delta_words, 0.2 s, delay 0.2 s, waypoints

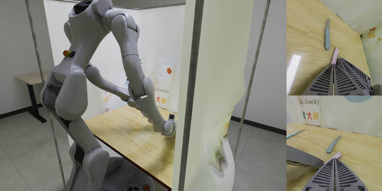R 225 682 1131, 26 51 82, 95 -1 -30, 0. L 181 679 1139, 74 67 -2, 56 -64 -52, 0. Camera 702, 0 34 94, 100 0 0

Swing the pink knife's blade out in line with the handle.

R right 4 down 4 near 7 tipnear 1 L left 4 down 5 tipleft 1
